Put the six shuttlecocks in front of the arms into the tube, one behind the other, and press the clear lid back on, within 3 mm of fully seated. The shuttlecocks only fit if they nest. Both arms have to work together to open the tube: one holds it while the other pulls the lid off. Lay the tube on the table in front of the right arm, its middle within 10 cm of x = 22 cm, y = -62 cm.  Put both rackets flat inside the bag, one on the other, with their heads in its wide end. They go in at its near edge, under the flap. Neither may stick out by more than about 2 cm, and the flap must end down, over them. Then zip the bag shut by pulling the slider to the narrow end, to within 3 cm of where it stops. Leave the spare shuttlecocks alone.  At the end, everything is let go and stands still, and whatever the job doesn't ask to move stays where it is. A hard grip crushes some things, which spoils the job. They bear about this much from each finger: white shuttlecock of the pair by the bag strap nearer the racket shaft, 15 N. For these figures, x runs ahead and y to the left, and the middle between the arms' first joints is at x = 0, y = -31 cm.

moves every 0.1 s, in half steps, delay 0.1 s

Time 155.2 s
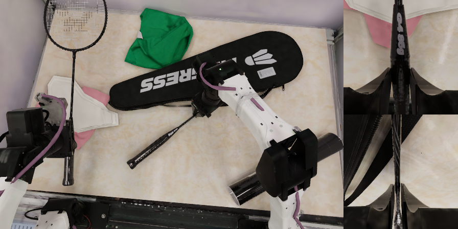C575 R524686302500600498562498421007 L425670276500592540600499501025

R552524521497490494494
R554524521497490494494
R554524523499492494494
R554524523499492494494
R554526521499492494494
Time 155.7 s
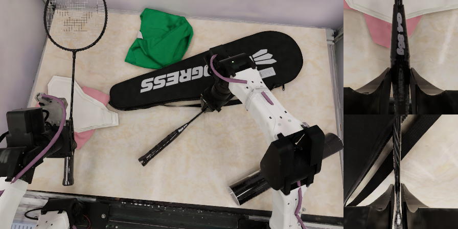C575 R532686306501600497564498423007 L425670276500592540600499501025

R552526521499492494494
R542526516499492494494
R538526516499492494494
R534524515499494494494
R534524515497494494494
